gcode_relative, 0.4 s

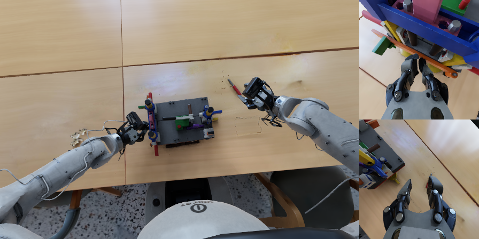R 474 -243 204, 60 53 -60, 74 -65 17, 41. L 391 167 72, 42 -70 -57, -85 -53 2, 0. Camera 238 32 909, 20 -2 -98, -9 -100 0

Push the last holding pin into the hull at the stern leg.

T1 G91 G1 X13.7 Y-22.2 Z-39.1 A0.4 B4.0 C-7.1 S42.0
